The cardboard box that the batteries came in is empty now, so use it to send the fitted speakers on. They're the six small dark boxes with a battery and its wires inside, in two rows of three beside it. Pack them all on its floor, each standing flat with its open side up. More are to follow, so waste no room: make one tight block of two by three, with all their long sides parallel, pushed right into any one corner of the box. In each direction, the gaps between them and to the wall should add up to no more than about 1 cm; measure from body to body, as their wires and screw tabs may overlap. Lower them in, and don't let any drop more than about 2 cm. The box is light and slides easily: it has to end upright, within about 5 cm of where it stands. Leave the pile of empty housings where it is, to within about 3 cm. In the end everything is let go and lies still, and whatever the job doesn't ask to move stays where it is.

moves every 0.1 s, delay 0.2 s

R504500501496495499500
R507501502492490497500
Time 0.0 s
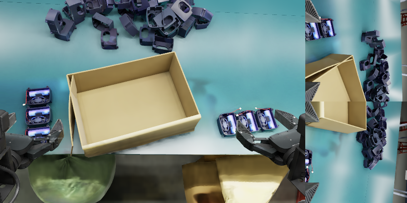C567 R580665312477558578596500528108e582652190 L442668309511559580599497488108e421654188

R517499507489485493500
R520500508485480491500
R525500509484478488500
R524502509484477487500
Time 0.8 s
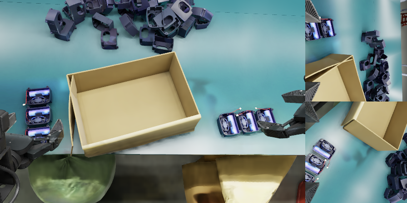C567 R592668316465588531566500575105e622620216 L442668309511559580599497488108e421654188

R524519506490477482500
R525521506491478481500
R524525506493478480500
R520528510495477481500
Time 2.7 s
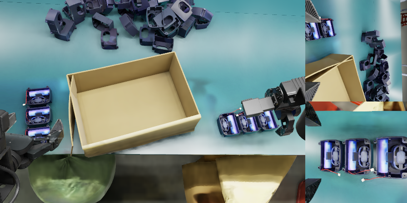C567 R616704323526596505483499599097e620617238 L442668309511559580599497488108e421654188

R500528498499501500500
R500524497
R499519497
R500511498500500499483
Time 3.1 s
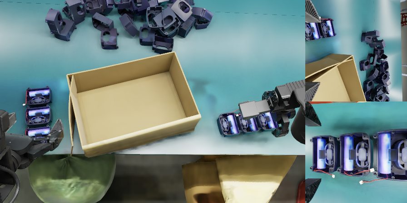C567 R617713324526597505484499599097e618620239 L442668309511559580599497488108e421654188

R499506498500500499483
R499503498499499500460
R498501499499499500460
R499501499500500500464
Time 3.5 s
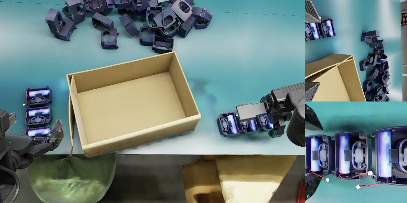C567 R617715323526596505484500599076e617622240 L442668309511559580599497488108e421654188

R499501499500500500466
R499500499500500500466
R499500499500500500466
hold
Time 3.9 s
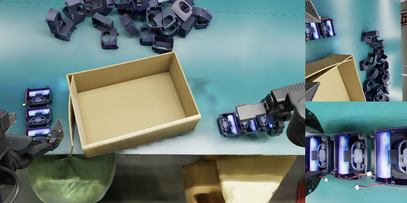C567 R617715323527596505484500599075e617622240 L442668309511559580599497488108e421654188

hold
hold
R500489500
R500477500
R497463504501499500490
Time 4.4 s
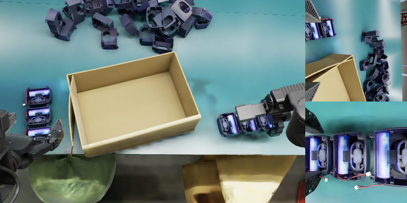C567 R616714322526596504484500599075e618621239 L442668309511559580599497488108e421654188

R491457506
R475460512501488500490
R462466517501476500490
R452468520501472500490
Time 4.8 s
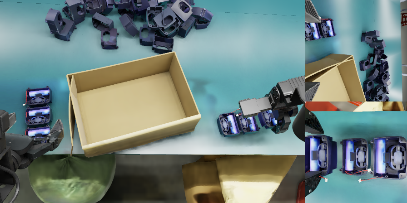C567 R609699324525597507472501596075e620617240 L442668309511559580599497488108e421654188

R447467521501472500490
R442466522502471501490
R442466522502471501490
R442468523502470500490
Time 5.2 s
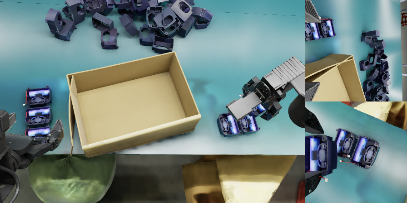C567 R590688330521597515439501579075e618616245 L442668309511559580599497488108e421654188

R440471524502470500490
R439476523501471501490
R438480523501471501490e471491541
R437486524501472500490e466488542
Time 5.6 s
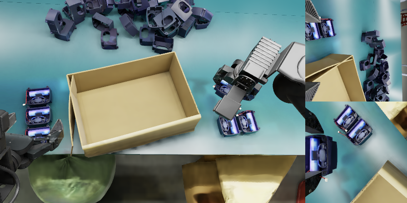C567 R563678339511597523409500541075e608616260 L442668309511559580599497488108e421654188

R437490525501472500490
R435494524501472500490
R437496523501472500490
R444496520501475500490
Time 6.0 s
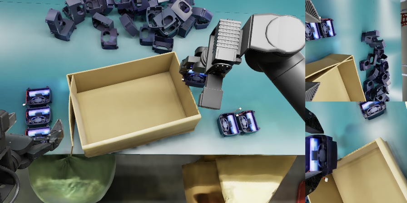C567 R540676346501597526400500506075e594613273 L442668309511559580599497488108e421654188

R453496518501479500490
R467496514501486500490
R477496510500491499490
R490497506500496499490
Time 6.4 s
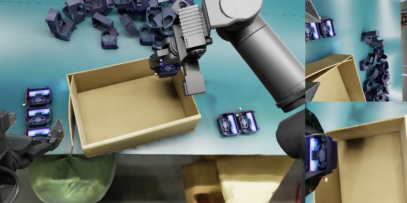C567 R521676353492596525403499474075e577608284 L442668309511559580599497488108e421654188

R496496504
R501498502
R500498502
R499498501
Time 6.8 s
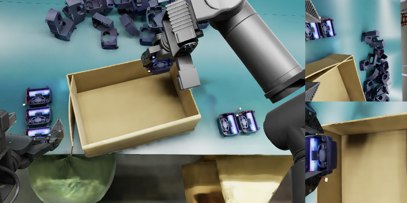C567 R518675354492597525404500471075e572605286 L442668309511559580599497488108e421654188

R499498501
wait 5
R499511501
R498522501
R497542499
R496555499
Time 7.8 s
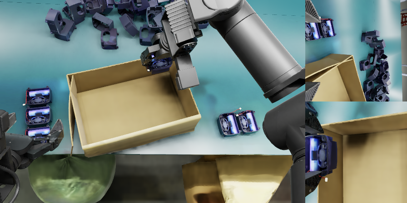C567 R517678355492596526404500471075e570607286 L442668309511559580599497488108e421654188

R496558497
R496553498
R498544498
R500538497
